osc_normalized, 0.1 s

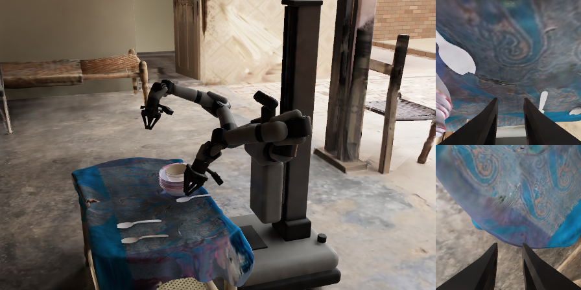R 474 -361 172, 27 27 -93, 66 64 38, 24. L 419 159 70, 48 2 -88, 1 100 3, 25. Base. Camera 784 1735 846, -28 -90 -34, -96 29 0

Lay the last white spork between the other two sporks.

[0.000, 0.000, 0.000, 0.000, 0.000, 0.000, 0.45, -0.014, -0.007, 0.011, -0.014, -0.017, 0.025, 0.32, 0.000, 0.000, 0.000]
